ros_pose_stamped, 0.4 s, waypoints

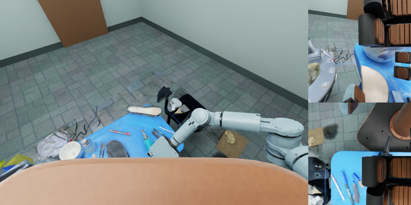R 219 -78 149, 26 -52 -82, 8 -83 55, 109, tips -76 -54 120, -108 -177 112, -83 -189 108, -14 -81 61, 6 -92 53. L 188 464 41, 51 48 -72, 80 -57 19, 70, tips -74 70 111, -87 150 115, -64 164 113, -12 82 61, 8 92 52. Base. Camera 60 1 814, 62 0 -79, 0 -100 0
right_pose: {position: {x: 0.2188, y: -0.0784, z: 0.1493}, orientation: {x: 0.950, y: 0.077, z: 0.113, w: 0.280}}
right_gripper: {position: 0.1086}
right_thumb: {thumb_x: -0.0764, thumb_y: -0.0542, thumb_z: 0.1200}
right_index: {index_x: -0.1083, index_y: -0.1773, index_z: 0.1118}
right_middle: {middle_x: -0.0833, middle_y: -0.1885, middle_z: 0.1084}
right_ring: {ring_x: -0.0141, ring_y: -0.0815, ring_z: 0.0612}
right_little: {little_x: 0.0055, little_y: -0.0918, little_z: 0.0531}
left_pose: {position: {x: 0.1885, y: 0.4642, z: 0.0414}, orientation: {x: -0.806, y: -0.457, z: -0.366, w: 0.089}}
left_gripper: {position: 0.0699}
left_thumb: {thumb_x: -0.0738, thumb_y: 0.0701, thumb_z: 0.1106}
left_index: {index_x: -0.0871, index_y: 0.1500, index_z: 0.1155}
left_middle: {middle_x: -0.0643, middle_y: 0.1637, middle_z: 0.1132}
left_ring: {ring_x: -0.0121, ring_y: 0.0824, ring_z: 0.0610}
left_little: {little_x: 0.0082, little_y: 0.0917, little_z: 0.0522}
base: {forward: 0.0000, left: 0.0000, turn_left: 0.000}

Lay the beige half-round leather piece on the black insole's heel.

right_pose: {position: {x: 0.2188, y: -0.0785, z: 0.1491}, orientation: {x: 0.950, y: 0.077, z: 0.112, w: 0.280}}
right_gripper: {position: 0.1096}
right_thumb: {thumb_x: -0.0761, thumb_y: -0.0551, thumb_z: 0.1196}
right_index: {index_x: -0.1080, index_y: -0.1768, index_z: 0.1120}
right_ring: {ring_x: -0.0141, ring_y: -0.0817, ring_z: 0.0617}
right_little: {little_x: 0.0055, little_y: -0.0917, little_z: 0.0528}
left_pose: {position: {x: 0.1865, y: 0.4646, z: 0.0366}, orientation: {x: -0.807, y: -0.455, z: -0.365, w: 0.092}}
left_gripper: {position: 0.0727}
left_thumb: {thumb_x: -0.0736, thumb_y: 0.0705, thumb_z: 0.1103}
left_index: {index_x: -0.0867, index_y: 0.1491, index_z: 0.1155}
left_middle: {middle_x: -0.0642, middle_y: 0.1634, middle_z: 0.1132}
left_ring: {ring_x: -0.0121, ring_y: 0.0825, ring_z: 0.0611}
left_little: {little_x: 0.0082, little_y: 0.0919, little_z: 0.0528}
base: {forward: 0.0000, left: 0.0000, turn_left: -0.003}
